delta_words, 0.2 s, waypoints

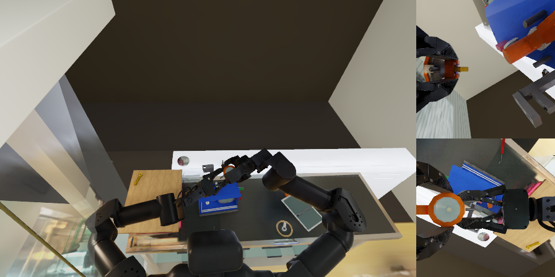R 123 844 568, -33 87 36, -53 -49 69, 69. L 108 874 579, 76 8 64, -52 -51 68, 38. Camera 1179, 1 73 68, 100 -2 0

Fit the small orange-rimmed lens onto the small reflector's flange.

R right 5 up 5 near 5 tipaway 0 open 13 L left 40 up 10 away 10 tipaway 7 ccw 11 tipleft 3 close 37
